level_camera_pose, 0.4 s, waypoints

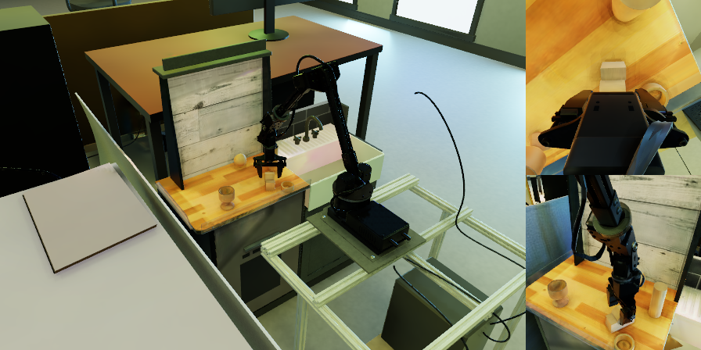R 22 719 1068, 0 100 0, 100 0 0, 49. Camera 766, 0 56 83, 100 0 0
R505680517500600500600500500049

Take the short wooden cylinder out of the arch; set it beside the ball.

R505681517500600501600500500000
